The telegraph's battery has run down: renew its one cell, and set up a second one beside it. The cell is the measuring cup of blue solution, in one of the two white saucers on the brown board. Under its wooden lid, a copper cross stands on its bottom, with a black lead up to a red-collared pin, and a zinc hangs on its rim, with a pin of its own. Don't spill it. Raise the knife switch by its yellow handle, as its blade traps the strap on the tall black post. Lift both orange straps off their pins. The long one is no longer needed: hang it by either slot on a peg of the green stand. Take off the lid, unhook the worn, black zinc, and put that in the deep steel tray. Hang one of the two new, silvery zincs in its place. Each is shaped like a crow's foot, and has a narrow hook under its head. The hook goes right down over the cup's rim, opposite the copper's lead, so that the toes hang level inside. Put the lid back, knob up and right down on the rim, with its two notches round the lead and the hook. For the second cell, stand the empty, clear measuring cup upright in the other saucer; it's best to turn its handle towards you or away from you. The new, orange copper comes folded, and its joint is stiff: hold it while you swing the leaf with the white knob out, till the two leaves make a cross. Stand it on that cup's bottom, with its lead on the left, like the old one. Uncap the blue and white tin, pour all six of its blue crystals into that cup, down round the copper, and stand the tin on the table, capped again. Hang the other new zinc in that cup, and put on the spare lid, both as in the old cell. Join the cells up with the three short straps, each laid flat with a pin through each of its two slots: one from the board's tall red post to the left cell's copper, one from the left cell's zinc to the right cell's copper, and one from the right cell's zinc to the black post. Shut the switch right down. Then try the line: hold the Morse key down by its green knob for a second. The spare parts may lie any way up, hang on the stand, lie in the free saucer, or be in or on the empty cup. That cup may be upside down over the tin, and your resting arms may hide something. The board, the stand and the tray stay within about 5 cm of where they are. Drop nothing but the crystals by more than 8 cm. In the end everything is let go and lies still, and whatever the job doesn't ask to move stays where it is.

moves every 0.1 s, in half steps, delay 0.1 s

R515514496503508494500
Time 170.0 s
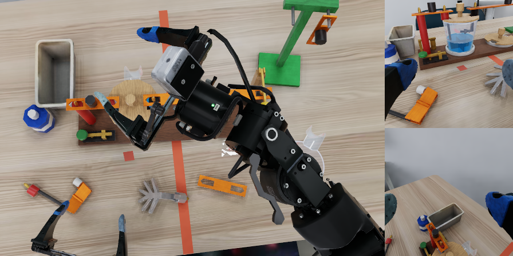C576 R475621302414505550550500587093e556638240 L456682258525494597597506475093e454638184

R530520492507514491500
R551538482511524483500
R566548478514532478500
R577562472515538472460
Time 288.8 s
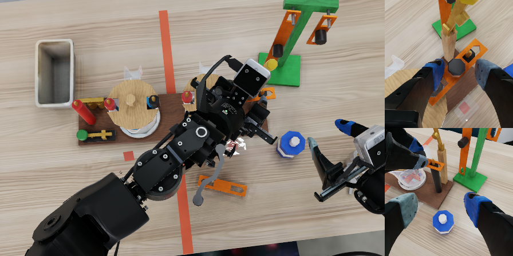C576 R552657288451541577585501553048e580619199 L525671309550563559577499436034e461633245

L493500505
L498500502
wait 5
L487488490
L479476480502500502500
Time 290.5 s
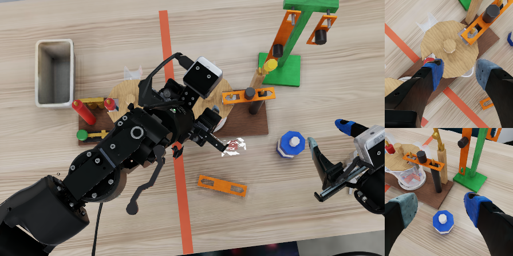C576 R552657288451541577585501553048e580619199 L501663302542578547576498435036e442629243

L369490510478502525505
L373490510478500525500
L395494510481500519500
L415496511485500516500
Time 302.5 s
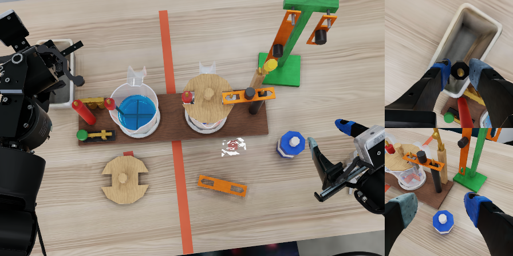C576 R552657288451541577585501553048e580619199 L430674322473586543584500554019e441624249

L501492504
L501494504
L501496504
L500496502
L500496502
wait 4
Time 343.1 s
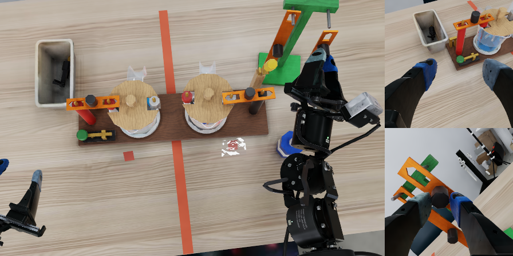C576 R553650317518493598572569491018e551642216 L432659273530540587595500468049e409592204

R474478459478468470490
R469478463473462467490
R469478465473460463490
R467478464475460464490
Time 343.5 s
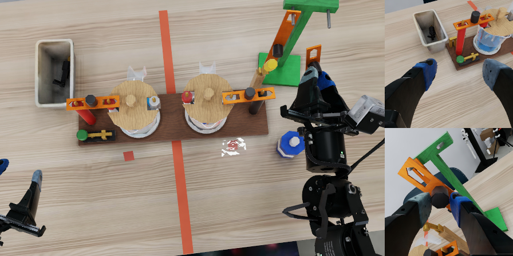C576 R547647309493512599586551500018e564636208 L432659273530540587595500468049e409592204

R467482466473462463490
R466482468471460463490
R462484472471460463490
R460486473473460463490
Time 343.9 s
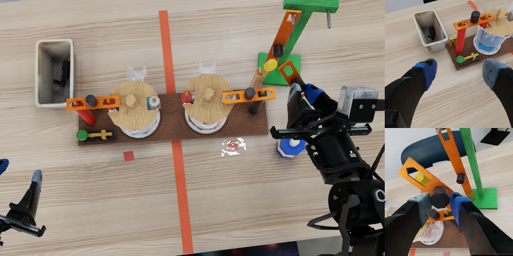C576 R540647303475536590594532513018e576629210 L432659273530540587595500468049e409592204

R448492482473460465490
R441496489473460465490
R427506501473460465490
R417512511473462465490
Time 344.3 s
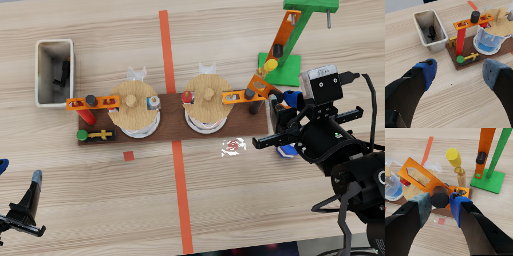C576 R530647300465562570593514535018e582623224 L432659273530540587595500468049e409592204

R410520520471462465490
R403524525471460467490
R399526527469460467490
R401528527469462465490
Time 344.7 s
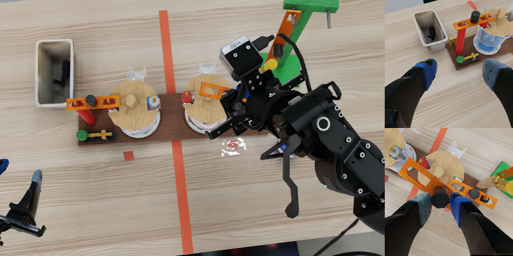C576 R512652303467584544582502557018e570625249 L432659273530540587595500468049e409592204

R403528525471462467490
R406528522469462467490e381444587
R428534517476472472490e401444561
R453538517485480477490
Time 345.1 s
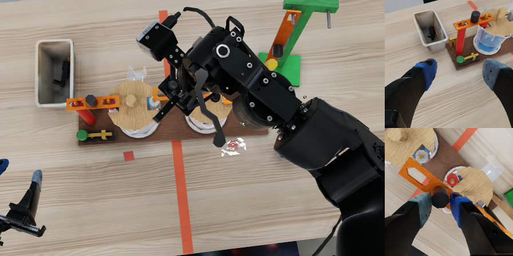C576 R491659307481597515562500579018e547620267 L432659273530540587595500468049e409592204

R481548507490492488490
R494548501
R500528500e500496502
R504514499e503494505
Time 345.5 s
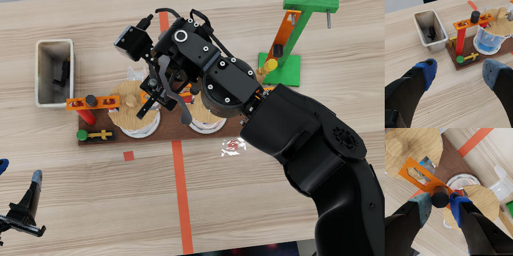C576 R488667308486599509559501581018e539617270 L432659273530540587595500468049e409592204

hold
R501498504
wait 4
R502494502512502498490
R504488503523504495490
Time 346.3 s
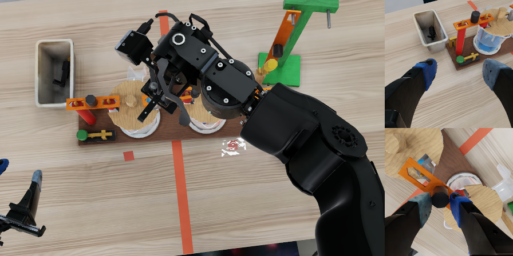C576 R489667309487598513561497580018e539616270 L432659273530540587595500468049e409592204

R500492498514500498490
R495502491
R499504496
R499502496
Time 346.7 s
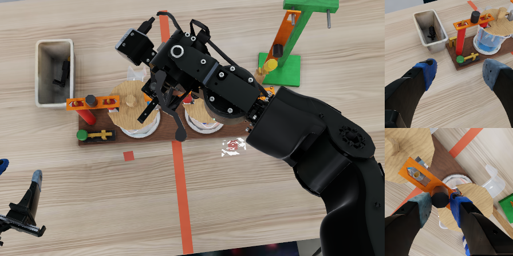C576 R489666309488597519561492579018e541617270 L432659273530540587595500468049e409592204

R499502496
R499502496
R499502496
hold
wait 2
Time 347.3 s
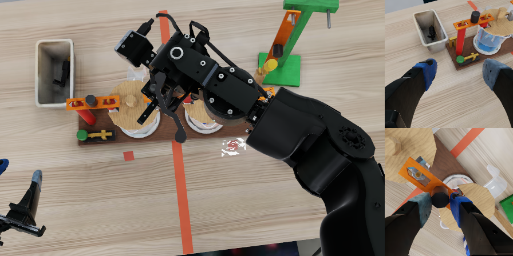C576 R489666309488597519560492579018e541617270 L432659273530540587595500468049e409592204

hold
R501512496500498498490
R499522494
R499526494
R498522498
R498514500
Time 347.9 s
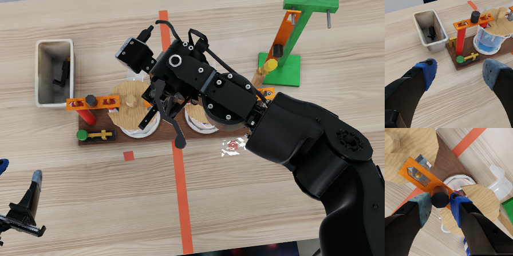C576 R489669308488597520560491580018e541618269 L432659273530540587595500468049e409592204

R498508500
R498504502502498500518
R500502502500500500518
R500502500500500500514
